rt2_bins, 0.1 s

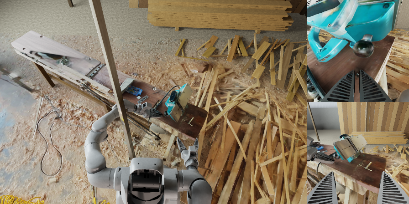R 332 -262 152, 92 -2 -39, -2 -100 0, 119. L 592 -87 18, 7 -84 -53, -100 -9 0, 11. Camera -161 -19 1346, 55 0 -83, 2 -100 2

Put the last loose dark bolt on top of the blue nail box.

0 128 128 128 128 128 128 2 128 128 128 128 128 128 255
